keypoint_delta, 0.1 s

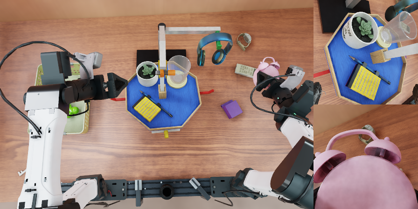R 405 762 359, -10 45 89, 92 38 -9, 83. L -138 627 274, 60 67 43, 79 -59 -18, 92. Camera 895, -1 95 32, 100 1 0

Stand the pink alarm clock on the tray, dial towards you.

R476493478510492492429473513 L512494488517475480527491508
